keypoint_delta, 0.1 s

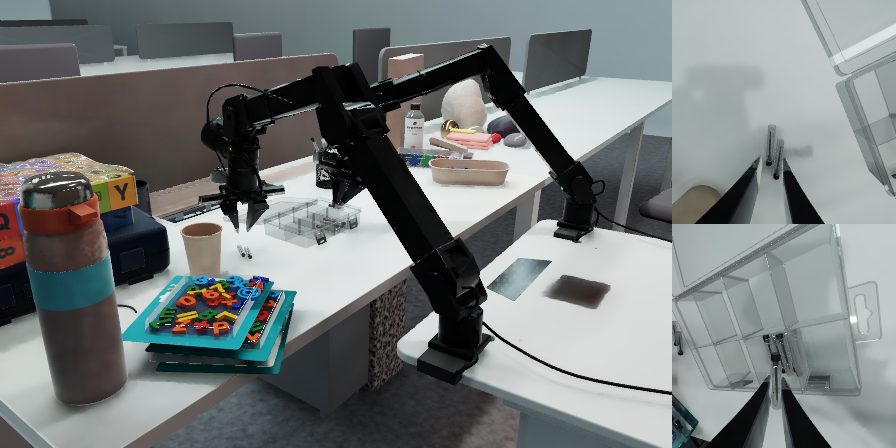R 3 403 1189, -37 92 -11, 76 37 53, 9. L -188 410 1062, -11 96 24, 91 0 42, 19. Camera 465, 0 36 93, 100 0 0

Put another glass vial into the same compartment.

R499498501491493494477491490 L495502498509499501500500500
